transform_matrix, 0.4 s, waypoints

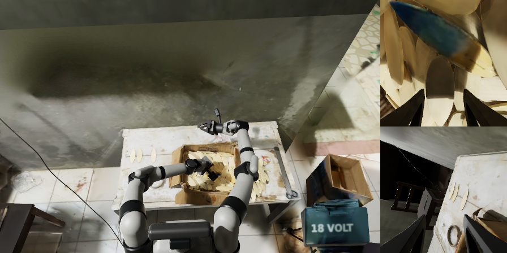R 609 -110 255, 31 91 -27, 31 -37 -88, 42. L 452 -132 42, 23 -24 -94, -56 76 -33, 43. Camera -128 -41 1332, 57 -1 -82, -4 -100 -2
right matrix: 0.900 0.312 0.306 0.609 -0.183 -0.367 0.912 -0.110 0.397 -0.876 -0.273 0.255; gripper: 0.042
left matrix: -0.794 -0.561 0.232 0.452 -0.606 0.758 -0.240 -0.132 -0.042 -0.331 -0.943 0.042; gripper: 0.043

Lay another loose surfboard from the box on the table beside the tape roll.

right matrix: 0.900 0.311 0.305 0.609 -0.182 -0.368 0.912 -0.110 0.396 -0.876 -0.274 0.255; gripper: 0.043
left matrix: -0.796 -0.557 0.236 0.456 -0.604 0.758 -0.247 -0.136 -0.041 -0.339 -0.940 0.035; gripper: 0.044
